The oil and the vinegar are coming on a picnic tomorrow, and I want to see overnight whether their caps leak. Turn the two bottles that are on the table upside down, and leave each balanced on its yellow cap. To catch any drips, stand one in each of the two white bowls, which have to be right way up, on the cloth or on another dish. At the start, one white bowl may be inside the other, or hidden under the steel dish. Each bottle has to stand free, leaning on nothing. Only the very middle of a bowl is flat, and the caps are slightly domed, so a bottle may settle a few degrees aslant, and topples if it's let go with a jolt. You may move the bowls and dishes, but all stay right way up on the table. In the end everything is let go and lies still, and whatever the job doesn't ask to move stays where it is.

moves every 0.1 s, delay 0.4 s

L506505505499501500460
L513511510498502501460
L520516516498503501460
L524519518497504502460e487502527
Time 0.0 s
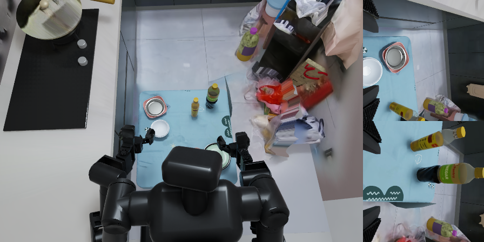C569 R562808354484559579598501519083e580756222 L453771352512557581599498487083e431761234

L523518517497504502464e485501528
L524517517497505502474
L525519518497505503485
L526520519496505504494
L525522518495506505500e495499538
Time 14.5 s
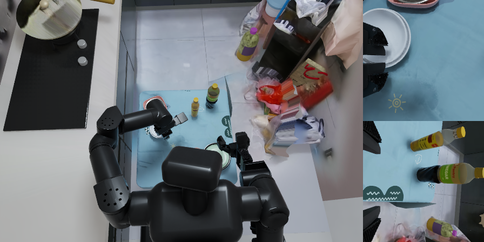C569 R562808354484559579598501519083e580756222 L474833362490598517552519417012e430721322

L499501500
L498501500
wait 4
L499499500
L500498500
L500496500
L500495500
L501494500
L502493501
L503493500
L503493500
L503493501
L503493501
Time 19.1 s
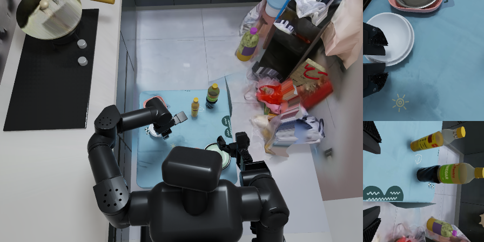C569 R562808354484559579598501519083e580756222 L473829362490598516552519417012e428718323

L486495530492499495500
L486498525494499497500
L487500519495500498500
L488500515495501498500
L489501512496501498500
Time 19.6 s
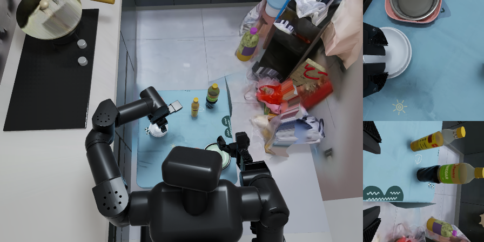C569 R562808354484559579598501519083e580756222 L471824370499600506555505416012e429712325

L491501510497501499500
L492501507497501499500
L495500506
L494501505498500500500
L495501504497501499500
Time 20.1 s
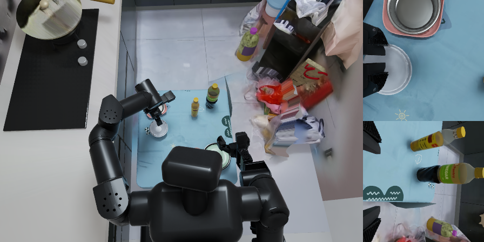C569 R562808354484559579598501519083e580756222 L465824378505600495554493416013e433710327

L493502505497502499500
L493502504
L495501502
L498501499
hold
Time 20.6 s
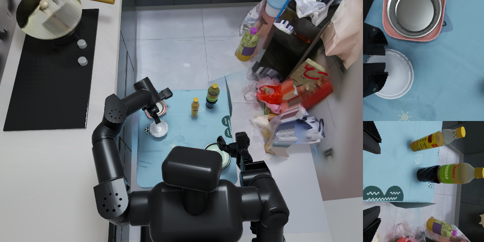C569 R562808354484559579598501519083e580756222 L463824380507599491553489416013e436710328

hold
L498508501496500499500
L496514501494500498500
L495513501496500499500
L497511499
L499510499
L500510498
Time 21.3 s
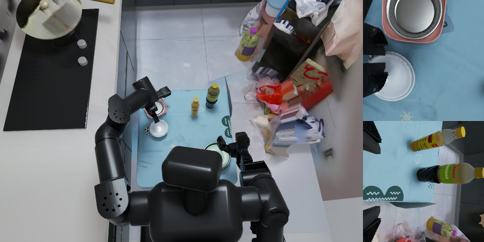C569 R562808354484559579598501519083e580756222 L462825381509599487552484416013e439712328

L500509498
L500506499
L500506498
L500506498
L501508498
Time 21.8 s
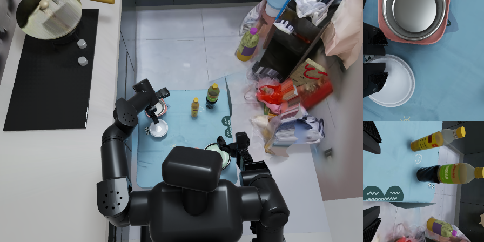C569 R562808354484559579598501519083e580756222 L461831381510598485552482417013e444717327

L500505499e504510496
L501503497499500500488
L503502496498499499488
L502502496498500499492
L501502498
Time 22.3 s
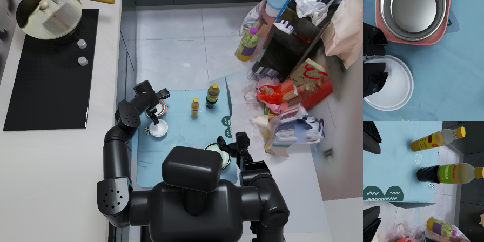C569 R562808354484559579598501519083e580756222 L461833381509598485552482416013e446719327

L501502498
L502502497
L502502497
L501502498
L501502498
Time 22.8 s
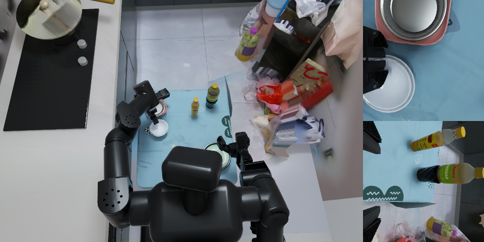C569 R562808354484559579598501519083e580756222 L461833381510598484552481417005e447721326

L502502497
L502502497
L501502498
L501502498
L501502497
L502502497
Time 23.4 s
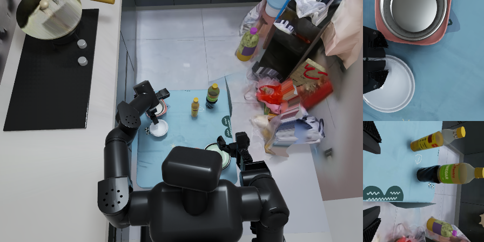C569 R562808354484559579598501519083e580756222 L461833381510598484552481417004e447721326

L502500498
L501497498
L501492498
L501488499
L500482501
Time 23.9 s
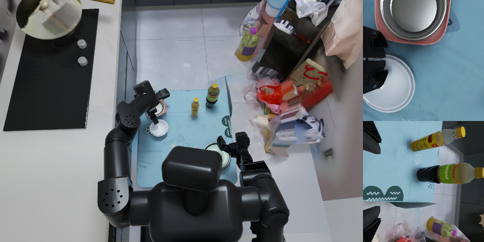C569 R562808354484559579598501519083e580756222 L461833381510598484552481417004e446721326

L500477502
L501473502
L502471503
L501481503
L501492503e493499499
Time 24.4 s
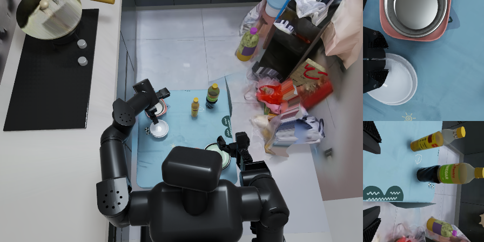C569 R562808354484559579598501519083e580756222 L461827379510598483552480417003e442716327

Le496503498
L502501498
L501500498
hold
hold
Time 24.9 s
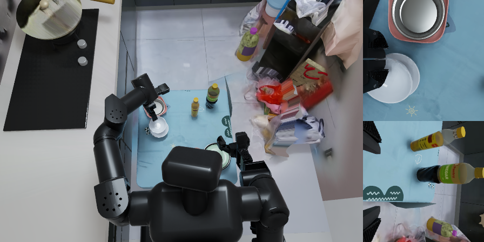C569 R562808354484559579598501519083e580756222 L461819380510598484552481417003e437711328

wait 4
L503496496500501500498
L506493492
L514490483501505500498
L519490475501508500498
L515493482500506499498
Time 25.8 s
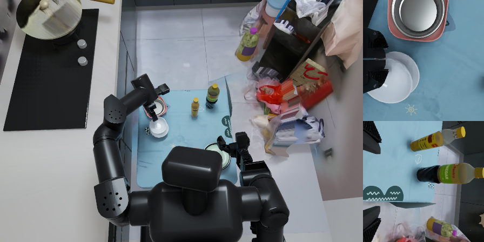C569 R562808354484559579598501519083e580756222 L461819379510598483551480416003e436711328

L513499483500505499498
L515503477500507500498
L518503474499507499498
L517508474500507499498
L516511474500507500498
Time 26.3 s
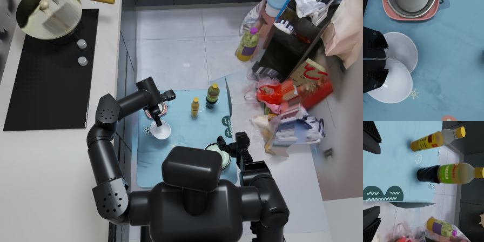C569 R562808354484559579598501519083e580756222 L468817371508598484544482412003e431708327

L517511473499506500498
L518511475499506500498e503514497
L519513473500507500498
L518513474500507499498
L515513477499506499498
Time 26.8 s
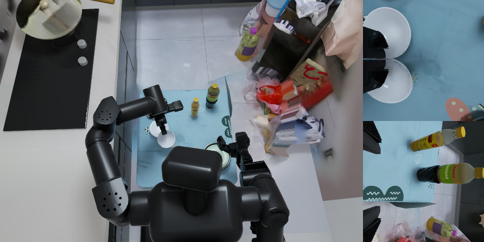C569 R562808354484559579598501519083e580756222 L477820358506598482533481407003e430711326

L512513482499505500498
L512513484500504500498
L507509489
L504509493499502500498
L503510496
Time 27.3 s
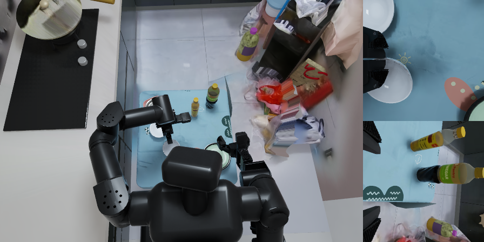C569 R562808354484559579598501519083e580756222 L484826348505598482524481405003e431716325

L502511497
L500509497
L501508499
L500508500
L500508499
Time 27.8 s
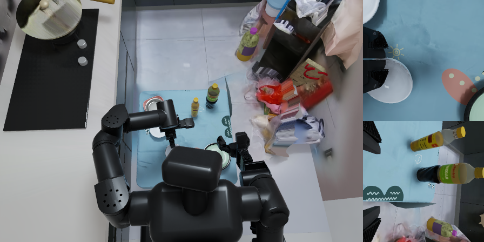C569 R562808354484559579598501519083e580756222 L487830344504598481521480404003e434719324

L500508499
L500507499
L500505498500501500514
L500504497500501500513
L499503497500501500510
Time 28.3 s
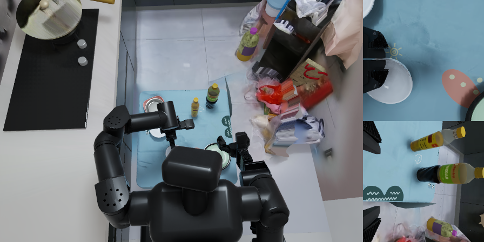C569 R562808354484559579598501519083e580756222 L487833344504598481521481404003e435721324

L500502499
hold
hold
hold
hold
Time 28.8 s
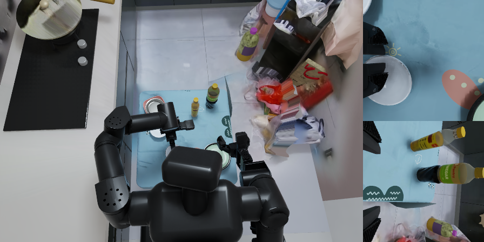C569 R562808354484559579598501519083e580756222 L487835344505598481520481404014e435721324

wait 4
R494502507501497500486 L500493501
R488504515502494501486 L500486502
R481507523502490501488e528506525 L495478503
R478508527503488501493e534506532 L492473505
R482507525503489500500 L491475505
R479507522502489501500 L486475505499500500500
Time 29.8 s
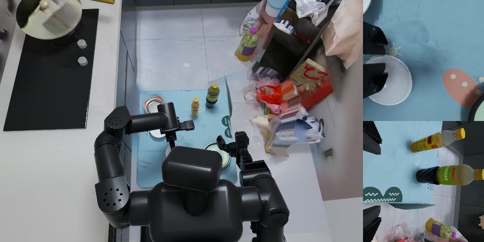C569 R560808356482559579598501522078e582757224 L487834344504598481520481404014e435721324

R477507524502488501500 L478473504
R478506527502488501500 L473472506500501500500
R479506526502488501500e513504535 L472473504
R480505524502488500500e512502535 L472474503500501500500
R480506523502488500500 L472473503
